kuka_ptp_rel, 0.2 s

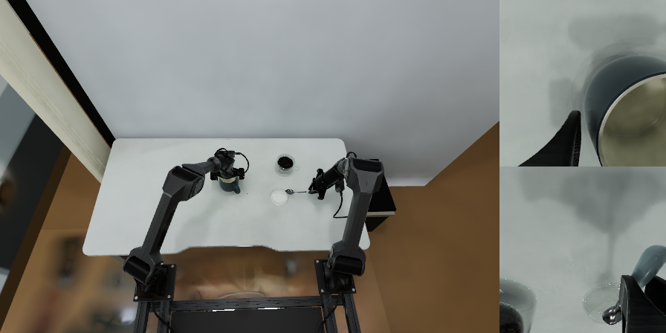R joints -12 132 -68 40 38 52, 370 -307 79, 4 35 -94, -99 15 1, 12. L joints -30 147 -102 14 37 -40, 455 68 69, 23 -2 -97, -1 -100 1, 99. Camera -189 4 1154, 54 -3 -84, -4 -100 1

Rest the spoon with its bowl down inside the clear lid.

R: PTP_REL {A1 4.78, A2 -1.42, A3 0.76, A4 -3.42, A5 -1.91, A6 6.32}
R: GRIP(0.0)
L: PTP_REL {A1 -0.30, A2 -3.22, A3 1.96, A4 -0.25, A5 1.19, A6 0.06}
L: GRIP(99.8)
